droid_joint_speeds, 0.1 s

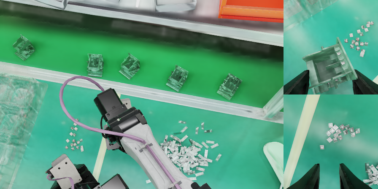R joints 43 125 102 -56 4 21, 351 78 79, 19 9 -98, 37 -93 -1, 23. L joints -41 80 33 -46 -50 -92, 220 207 80, 49 59 -64, 76 -64 -1, 51. Camera 101 -20 948, 41 8 -91, 19 -98 0

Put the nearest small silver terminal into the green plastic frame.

[0.05, 0.09, -0.02, 0.13, 0.03, 0.06, 0.75, -0.04, -0.30, -0.21, 0.28, -0.01, 0.46, 0.49]
